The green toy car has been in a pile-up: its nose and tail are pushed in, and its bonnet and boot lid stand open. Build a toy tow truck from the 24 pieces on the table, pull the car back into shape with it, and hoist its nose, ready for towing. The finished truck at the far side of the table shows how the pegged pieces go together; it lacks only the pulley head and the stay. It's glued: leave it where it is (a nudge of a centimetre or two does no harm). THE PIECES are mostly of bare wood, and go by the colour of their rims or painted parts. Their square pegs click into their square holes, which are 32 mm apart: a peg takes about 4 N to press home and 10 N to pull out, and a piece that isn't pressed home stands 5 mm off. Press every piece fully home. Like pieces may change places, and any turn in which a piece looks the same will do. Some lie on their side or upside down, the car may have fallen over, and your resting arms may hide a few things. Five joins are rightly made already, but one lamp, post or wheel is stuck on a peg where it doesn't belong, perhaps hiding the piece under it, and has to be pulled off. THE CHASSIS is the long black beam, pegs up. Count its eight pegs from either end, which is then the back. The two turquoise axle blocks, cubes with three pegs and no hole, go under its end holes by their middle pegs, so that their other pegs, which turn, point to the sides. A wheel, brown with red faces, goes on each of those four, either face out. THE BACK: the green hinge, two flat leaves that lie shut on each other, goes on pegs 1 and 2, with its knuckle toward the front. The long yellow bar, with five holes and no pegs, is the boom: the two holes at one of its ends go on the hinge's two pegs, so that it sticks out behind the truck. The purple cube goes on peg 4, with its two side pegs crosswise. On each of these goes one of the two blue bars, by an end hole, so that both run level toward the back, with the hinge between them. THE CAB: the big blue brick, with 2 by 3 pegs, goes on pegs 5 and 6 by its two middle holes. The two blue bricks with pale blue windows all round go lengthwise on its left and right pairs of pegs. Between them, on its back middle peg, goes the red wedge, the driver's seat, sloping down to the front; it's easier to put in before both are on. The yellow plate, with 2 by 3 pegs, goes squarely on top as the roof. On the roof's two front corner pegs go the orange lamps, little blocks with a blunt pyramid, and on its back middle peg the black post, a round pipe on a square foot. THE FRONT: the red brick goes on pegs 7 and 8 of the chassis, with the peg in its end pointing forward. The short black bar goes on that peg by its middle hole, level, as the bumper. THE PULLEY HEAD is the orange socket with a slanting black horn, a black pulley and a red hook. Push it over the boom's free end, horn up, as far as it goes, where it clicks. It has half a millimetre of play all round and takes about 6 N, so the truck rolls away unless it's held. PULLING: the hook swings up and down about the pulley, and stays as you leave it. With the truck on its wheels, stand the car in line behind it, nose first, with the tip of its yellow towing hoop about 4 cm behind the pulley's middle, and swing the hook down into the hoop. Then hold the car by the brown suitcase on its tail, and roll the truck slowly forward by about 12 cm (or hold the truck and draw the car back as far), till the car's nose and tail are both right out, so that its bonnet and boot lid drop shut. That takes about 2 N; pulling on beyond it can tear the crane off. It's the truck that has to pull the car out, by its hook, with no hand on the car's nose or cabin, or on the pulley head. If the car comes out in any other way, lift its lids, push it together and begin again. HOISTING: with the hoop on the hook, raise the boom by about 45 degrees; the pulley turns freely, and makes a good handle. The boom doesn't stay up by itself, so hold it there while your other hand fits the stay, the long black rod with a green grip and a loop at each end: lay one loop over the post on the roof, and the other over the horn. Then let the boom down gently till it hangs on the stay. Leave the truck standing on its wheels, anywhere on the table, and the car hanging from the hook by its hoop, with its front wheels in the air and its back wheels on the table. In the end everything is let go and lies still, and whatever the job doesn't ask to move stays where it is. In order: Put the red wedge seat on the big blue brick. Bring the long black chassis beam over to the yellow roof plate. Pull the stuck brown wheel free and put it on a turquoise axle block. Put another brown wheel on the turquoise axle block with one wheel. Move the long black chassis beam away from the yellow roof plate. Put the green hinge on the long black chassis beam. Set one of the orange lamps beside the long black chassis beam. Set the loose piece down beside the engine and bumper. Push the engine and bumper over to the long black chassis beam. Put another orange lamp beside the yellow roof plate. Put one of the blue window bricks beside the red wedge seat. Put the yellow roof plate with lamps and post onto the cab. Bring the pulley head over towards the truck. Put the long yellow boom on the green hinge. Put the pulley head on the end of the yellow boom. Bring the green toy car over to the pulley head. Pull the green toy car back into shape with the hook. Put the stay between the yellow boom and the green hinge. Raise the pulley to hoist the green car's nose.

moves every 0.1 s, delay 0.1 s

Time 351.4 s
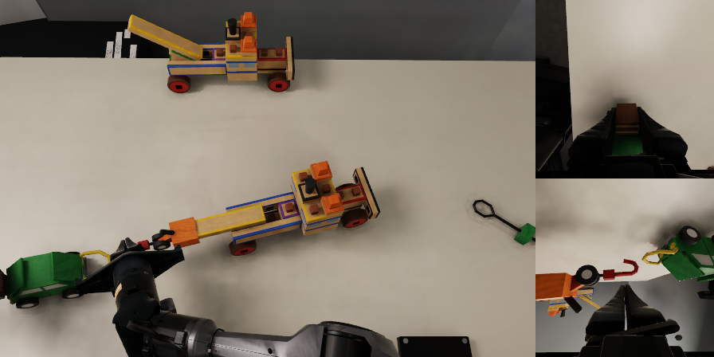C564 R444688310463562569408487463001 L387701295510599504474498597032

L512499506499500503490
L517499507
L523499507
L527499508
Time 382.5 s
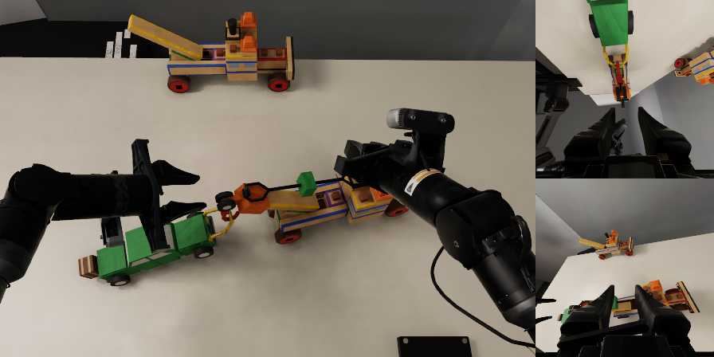C564 R537645334466560572592538512032 L477655320577556530474484595037

L487464501519497504500
L491476502512497502500
L494486504507498501500
L496492506504498501500
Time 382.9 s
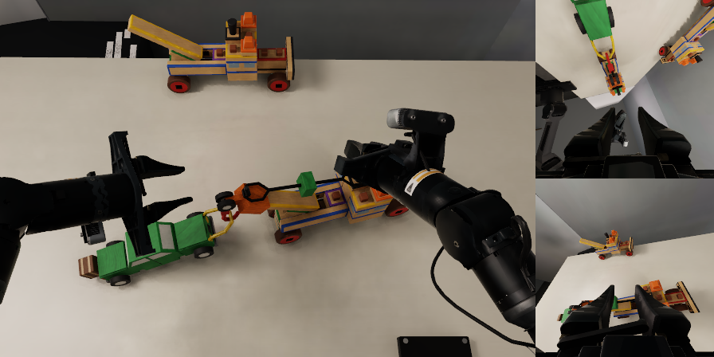C564 R537645334466560572592538512032 L474646319575553540474468591037

L497493506504498501500
L498493505503498501500
L498493505503499501500
L498494504
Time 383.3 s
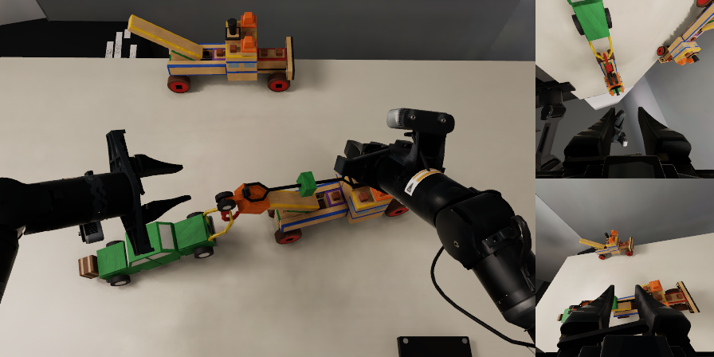C564 R537645334466560572592538512032 L473645319574553541474467591037

L499497503
L500499502
hold
hold
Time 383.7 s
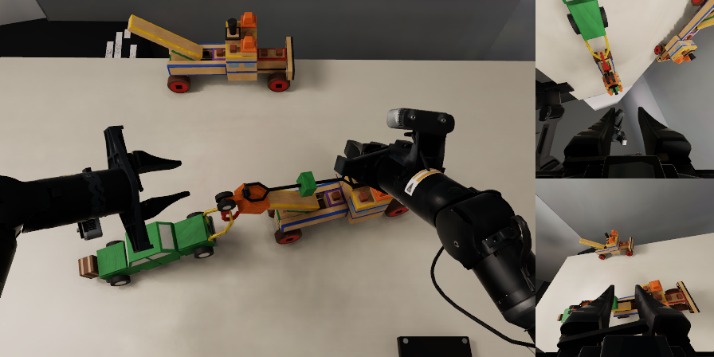C564 R537645334466560572592538512032 L473644320574553542474465590037

hold
hold
hold
hold
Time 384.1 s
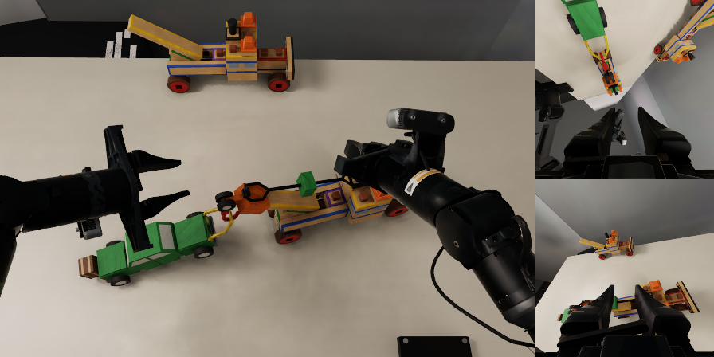C564 R537645334466560572592538512032 L473644320574553542474465590037

hold
hold
hold
hold
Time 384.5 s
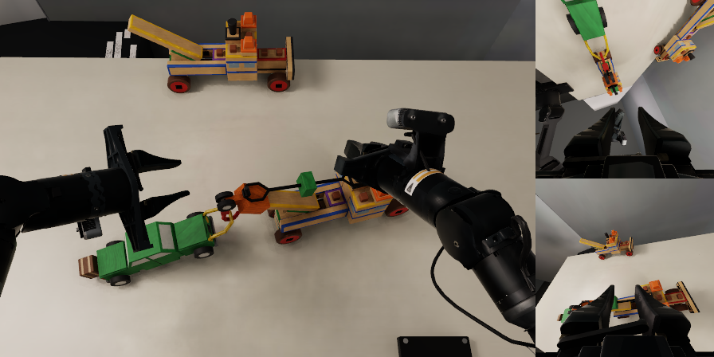C564 R537645334466560572592538512032 L473644320574553542474465590037

hold
hold
hold
hold
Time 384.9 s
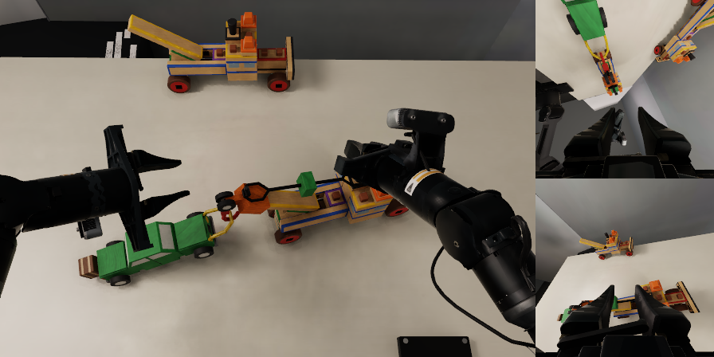C564 R537645334466560572592538512032 L473644320574553542474465590037

done
